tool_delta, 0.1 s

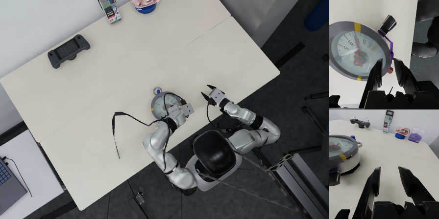R 181 1319 356, -67 36 65, 65 -15 75, 37. L 29 1332 221, 1 100 0, 43 -1 -90, 23. Camera 1440, -1 98 20, 100 1 0

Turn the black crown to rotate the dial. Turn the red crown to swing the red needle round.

R496477498503513478501 L499498484500501499501
